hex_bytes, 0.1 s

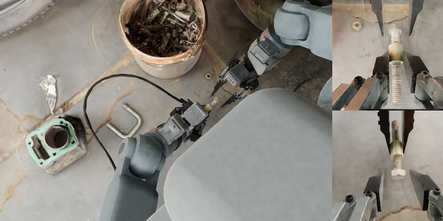R 135 1407 250, -53 70 -47, -66 0 75, 36. L 102 1404 223, 53 71 47, 66 0 -75, 17. Camera 1445, 0 99 16, 100 0 0

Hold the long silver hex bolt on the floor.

800800800800800800B1B800800800800800800FFF
